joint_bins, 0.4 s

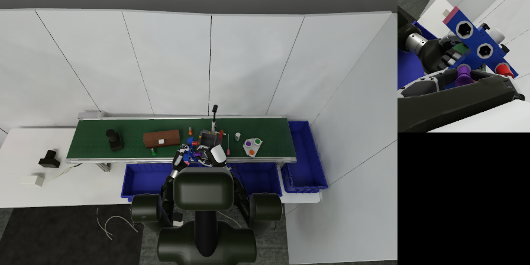R joints 5 -7 29 -22 -47 -4 -5, 319 38 226, 21 92 -33, 73 7 68, 17, tips -5 128 169, -7 164 174, -15 118 112, -34 121 109, -54 124 107. L joints 6 -3 -1 9 -58 8 -45, 332 110 246, -4 -25 97, 98 -22 -2, 22, tips 5 131 166, 8 174 170, 20 125 109, 38 127 108, 58 129 106. Camera -161 9 1270, 51 2 -86, -1 -100 -2

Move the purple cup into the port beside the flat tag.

128 127 128 126 129 130 130 97 127 124 130 128 134 130 128 128 128 128 128 128 128 128 128 128 127 128 128 129 128 128 0 128 128 128 128 128 128 128 128 128 128 128 128 128 128 128
